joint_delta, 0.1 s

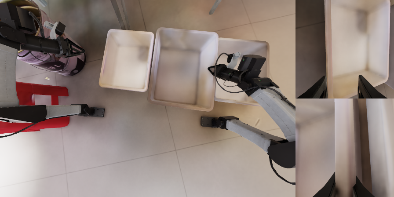R joints 9 74 45 -20 -18 29, 331 -344 133, 56 41 -72, -5 -85 -52, 16. L joints 4 86 94 -78 30 -5, 317 388 272, 33 -49 -81, -3 -86 51, 39. Camera 55 -1 715, 11 5 -99, 8 -100 -4

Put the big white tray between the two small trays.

R504504495502494502484 L500500500500500500501
